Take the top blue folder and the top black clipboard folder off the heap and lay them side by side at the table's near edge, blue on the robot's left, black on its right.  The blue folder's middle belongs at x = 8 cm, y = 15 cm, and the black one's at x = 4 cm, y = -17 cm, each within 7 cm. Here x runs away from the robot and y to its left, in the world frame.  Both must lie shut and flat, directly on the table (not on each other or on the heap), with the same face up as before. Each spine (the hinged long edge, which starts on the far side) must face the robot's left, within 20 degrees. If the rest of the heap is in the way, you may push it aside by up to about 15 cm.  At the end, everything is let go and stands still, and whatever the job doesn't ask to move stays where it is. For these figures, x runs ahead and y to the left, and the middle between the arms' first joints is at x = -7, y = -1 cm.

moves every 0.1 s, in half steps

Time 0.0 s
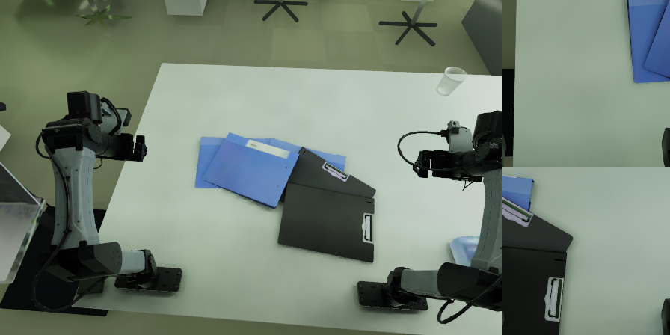C559 R620665343502589546599504489098 L409670367503587550600499495098

L521508497505512496460
L542518495507522492460
L563524492513534489460
L577516494518542487460
L584510495523546484460
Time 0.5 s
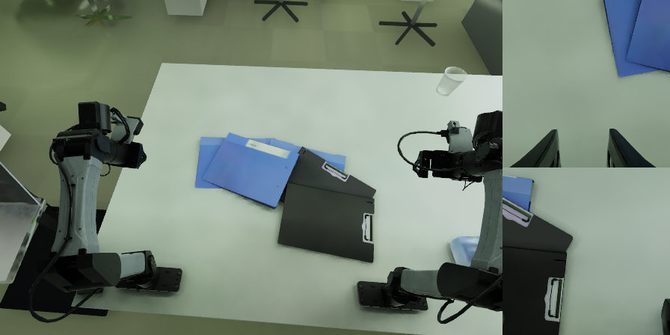C559 R620665343502589546599504489098 L417676365514585550598495481024

L588508497527548482468
L589512495524548482484
L590514492524548482500
L589516490523548482500
L590518488523548482500
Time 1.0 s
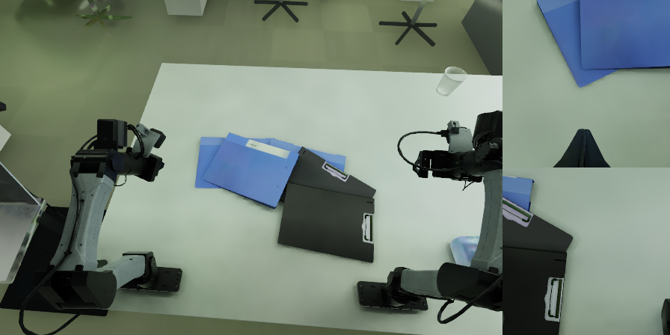C559 R620665343502589546599504489098 L433683362536579550588489454000

L589518486523546482500
L588518484523546482500
L590518483523546482500
L590516483523546482500
L590516483522546481500
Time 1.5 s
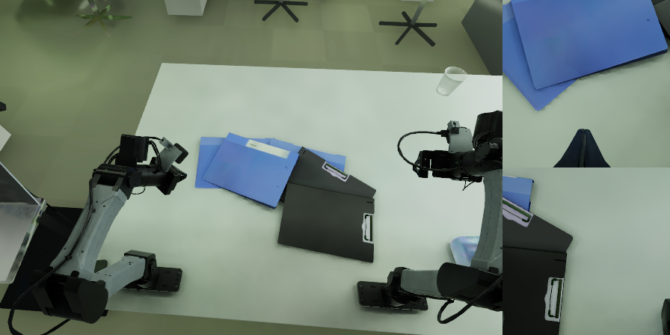C559 R620665343502589546599504489098 L449692358555572543572486431000

L589516481522546481500
L589514481523548480500
L590514479523548480500
L590514479523548480500
L589516477523548478500
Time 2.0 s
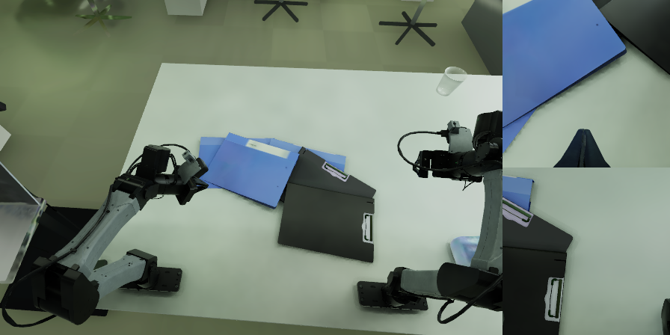C559 R620665343502589546599504489098 L466699353571563531549487413000

L589520477521548479500
L588522475521548479500
L589522472521550479500
L588522471520550477500
L585524470518550478500
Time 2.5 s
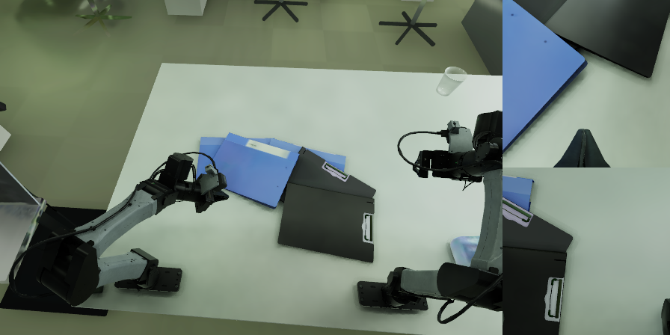C559 R620665343502589546599504489098 L482709347582556512521490403000

L584524466518548478500
L580526463516548479500
L579528462515550480500
L576530461513550480500
L574534460513550480500
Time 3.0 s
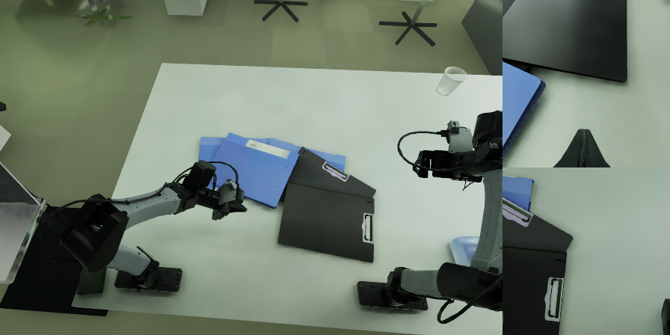C559 R620665343502589546599504489098 L496720339585551490493493400000

L575526462512548479500
L579520466514548478500
L586516480515542475500
L587516491516534474500
L571530495512524479500
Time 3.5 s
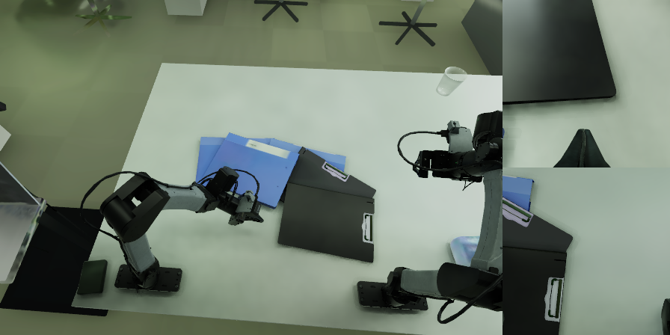C559 R620665343502589546599504489098 L510730334584547473470498405000

L554540496509516482500
L534550492502510490500
L524558490497506495500
L522550485493504499500
L520546481490502503500
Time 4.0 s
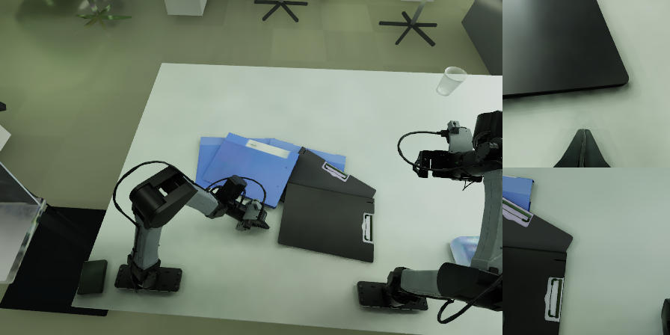C559 R620665343502589546599504489098 L514743333583546469466498406000

L528528480490500503500
L536514483494498501500
R487504502503512510460 L541510480495498503500
R478510504504524518460 L545510478494496505500
R467514505506536526467 L547512477494496505500
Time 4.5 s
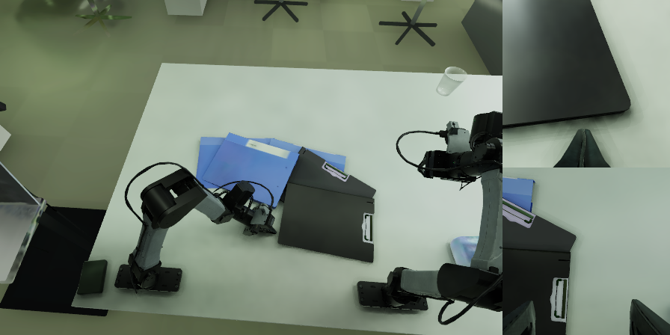C559 R618667343500589545598508483057 L521744329583545468466497406000

R461510506509542531489 L550512476494498505500
R462502509512546534494 L548512475495500504500
R464500513513550536500 L547512473495500504500
R462502514514550538500 L541512474495500504500
R460504515514550538500 L536512478495500504500
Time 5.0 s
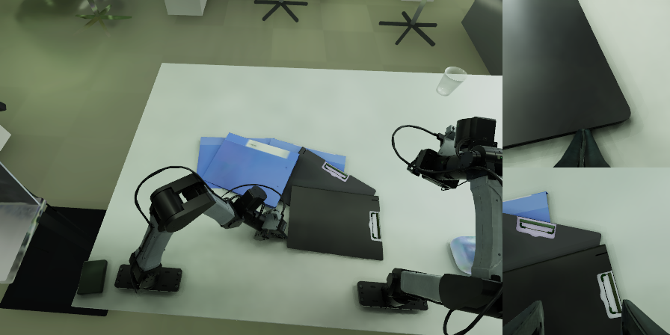C559 R611670344496587549587527460049 L530744324583545467464497407000

R458506514514550538500 L531512481495502504500
R457504512514550538500 L526512481497504504500
R457506512514550538500 L517512485
R457506512514550538500 L509512487
R457508512514550538500 L490500494494502505500
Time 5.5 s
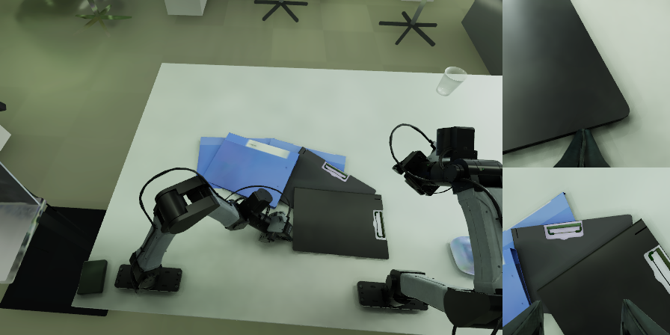C559 R600674345490584554566546441049 L533744322583545466463498407000

R460508513512550539500 L477488498495502507500
R462506514514552538500 L462476499493504508500
R465506515514552538500 L448466494491506509500
R464506513514552538500 L439456498492508506500
R465506515513554536500 L437454497493512503500
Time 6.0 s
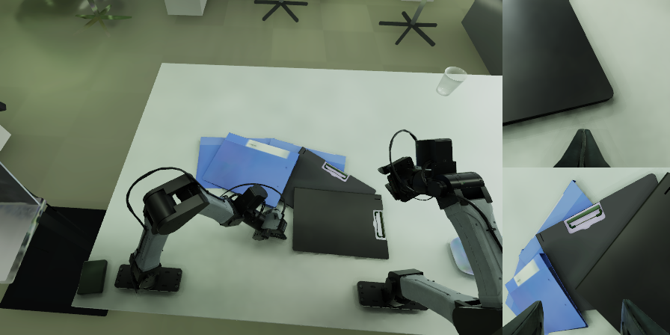C559 R590679345486579560537560429049 L527741323580548465463494407000

R465506515513554536500 L430458494493512503500
R465506515514554538500 L425460492491514504500
R465516501508534525500 L427462491490512503500
R467518492504516513500 L436464491492512502500
R472520487501504506500 L445470487491510500500
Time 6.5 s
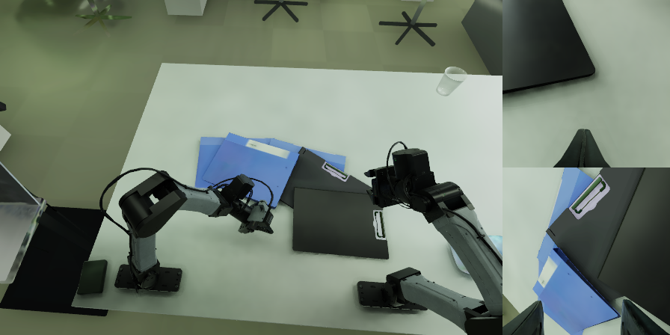C559 R580684344484576562514564425049 L515734326579549463461493408000

R485512492 L461478483491510500500
R496504497 L471476492495506498500
R504496503505504497500 L479470499496502495500
R506494504505504497500 L485466505498500492500
R505496502505504497500 L488466508498500492500
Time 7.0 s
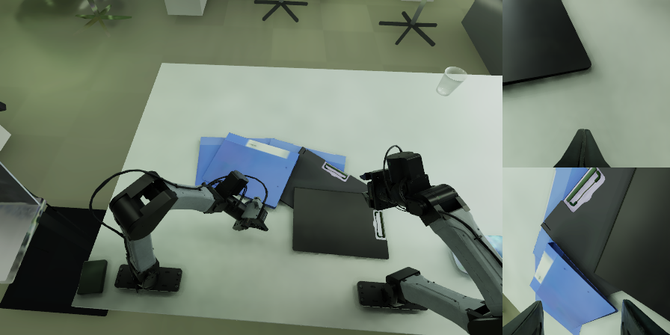C559 R578685343482577562513564424049 L512731327579549463461492408000

R507496501505504497500 L489470505498500492500
R505496502 L490472503498500492500
R505496502 L490470503498500492500
L491470504498500492500
L493472503498502492500
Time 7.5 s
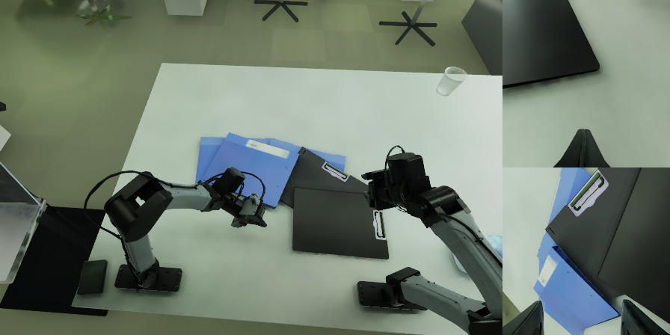C559 R579685343484575564513566426049 L511729330581548466464495407000

L495476498497502495500
L495480494497504495500
L497480493497504495500
L497480493497504495500
L497480493497504495500
L497484495497504495500
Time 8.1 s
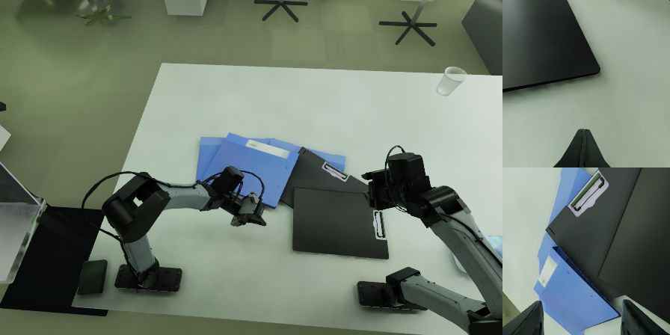C559 R579685343484575564513566426049 L510727330581547466463496407000

L497490495
L498498496
hold
hold
hold
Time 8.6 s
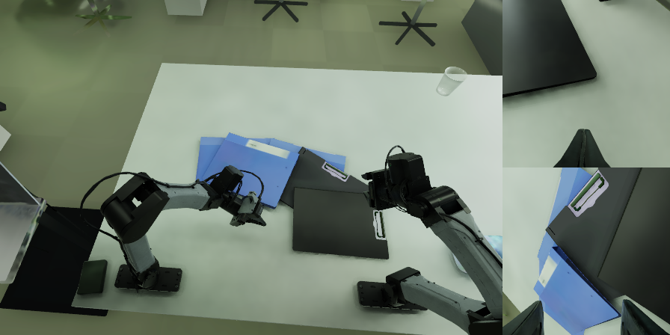C559 R579685343484575564513566426049 L510726330582545464462495408000

hold
R483506511505502497500 L490490503503498505500
R467510523512504497500 L480476505507496510500
R451512533518508496500 L466470512518494514540
R450512544525514497500 L458470523530492516540
R447506550529518499500 L448478534539490521534
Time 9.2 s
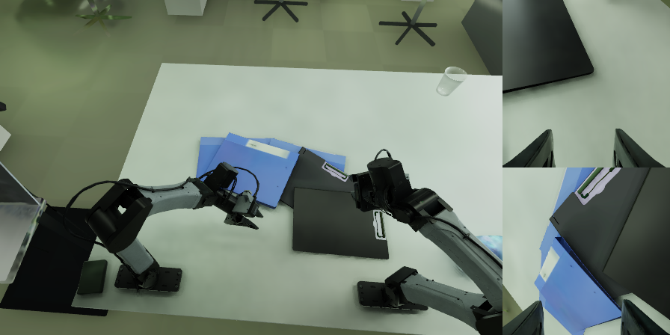C559 R570688345485571568516570430049 L505720330580551469464501407040

R446500553532520502500 L439486543545488525509
R439500549533520504500 L434484548550488525505
R434504543531516505500 L431482549552488524500
R430512534529514504500 L431476549553488523500
R429516528527512505500 L431472549553486521500
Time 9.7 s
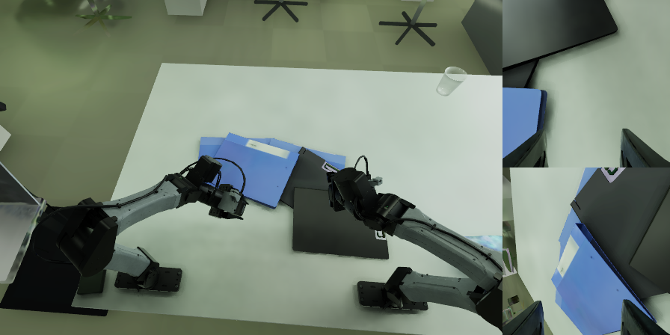C559 R555693350487560579514580441049 L493713339577563492469526409047

R428520522525510506500 L431470549553486521500
R429520519523508507500 L429470550552486519500
R428522517524508508500 L429472550552486519500
R426524513524508508500 L429472550552486519500
R427526509524508508500 L430472547549486518500
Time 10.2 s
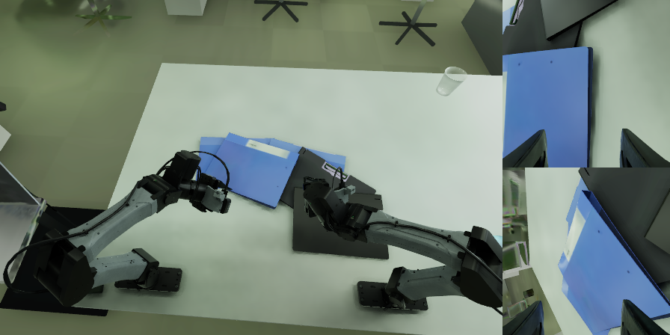C559 R538700351485551585513586450049 L480702348573565520473554420047

R426526507522508509500 L430470547549486518500
R427526504523508511500 L432468548551486518500
R428526502521508512500 L434466548551486518500
R428528499521506512500 L434464548553486517500
R429526496521506512500 L435458549552486515500
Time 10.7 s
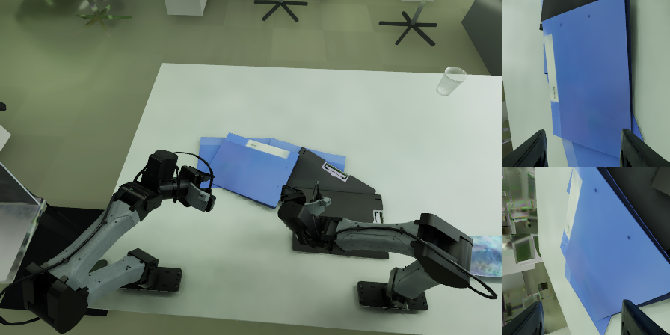C559 R523709348482542589510591459049 L467693356567559545474575439047

R429526495520504515500 L434464543543480510500
R426524494520502515500 L434468539531476505500
R425526496519500515500 L454484529520480504500
R428530497516498515500 L476492523512486503500
R444542505512500510500 L494498519506492504500
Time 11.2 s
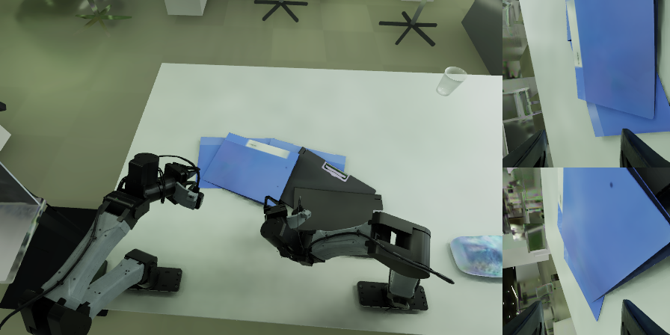C559 R509720345477534591507594467049 L458688360561553559477583449047

R458548509509500505500 L495500518505494502500
R475532512506502504500 L497498517505494502500
R486530511504502500500 L497498517505494502500
R491528513 L498498514503494501500
R493534512 L498500510
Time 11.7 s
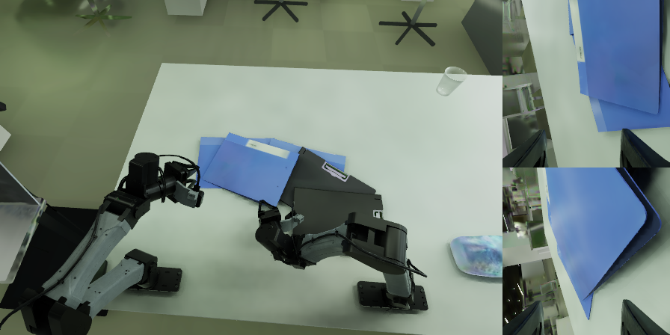C559 R506728346476532592505595468049 L457688362560552561478584450047

R499538512503502492500 L500500504
R503532510502502490500
R502524508500502491500
R503524507500502491500
R503526507500502491500
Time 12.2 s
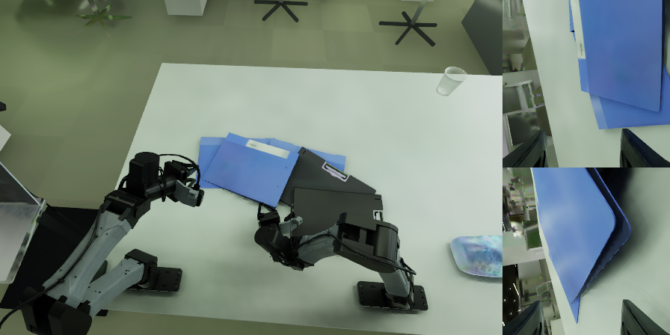C559 R506732346477533591507594468049 L457688362559552562478584450047

R506528508500504491500
R506530508499504489500
R503522507500502491500
R503516507501502493500
R503512507501502493500
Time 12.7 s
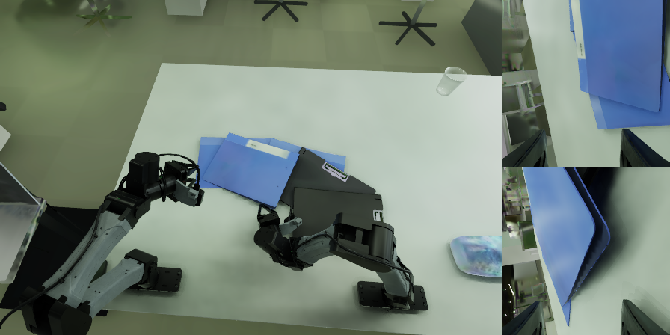C559 R506735346477534591509594467049 L457688362559552562479584450047

R503512507501502493500
R503512507501502493500
R503512507501502493500
R503510507502502495500
R503504507
R503500505
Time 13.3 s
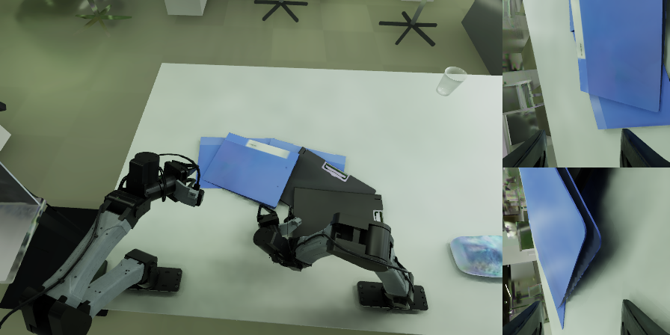C559 R506737346478535591511594467048 L457688362559552562479584450047

R502498504
hold
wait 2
R498504505
R494508512
R492512520500498500500
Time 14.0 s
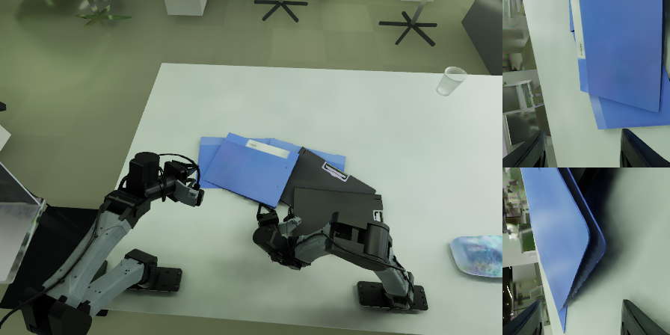C559 R506737348480533592511594468048 L457688362559552562479584450047

R492514524499494498500
R491514527496494497500
R490516529496492495500
R485516529493492495500
R486516527493490495500
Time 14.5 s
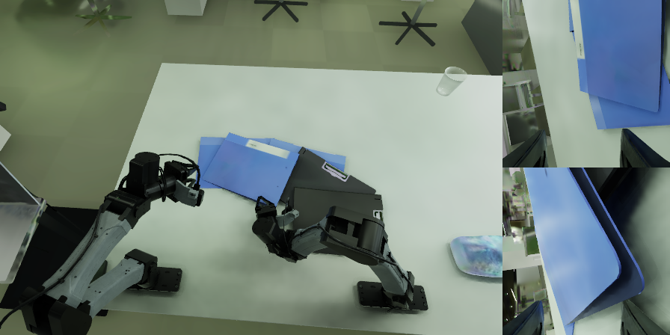C559 R505737354481532593510595470048 L457688362559552562479584450047

R487516524493492495500
R488516521494492496500
R489514519494494496500
R492512515495494498500
R493512508495494498500
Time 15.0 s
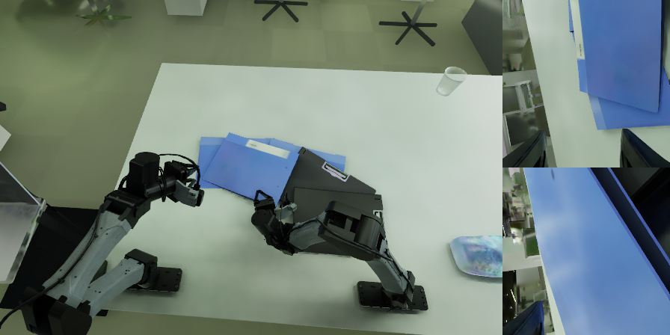C559 R504737361481532593510595469048 L457688362559552562479584450047

R493512499495494498500
R492510497495494498460
R491510500495494498460
R491506500495494498470
R503532492489492486485
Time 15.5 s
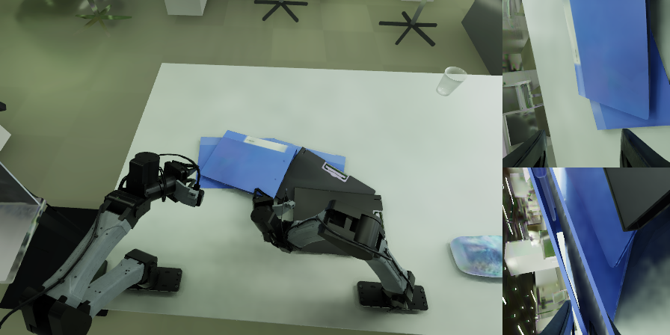C559 R502731363481525595500597474012 L457688362559552562479584450047

R510548484485490478488
R509552482482488477489
R507532483492488479489
R506510484503490483490
R506488484512490488490
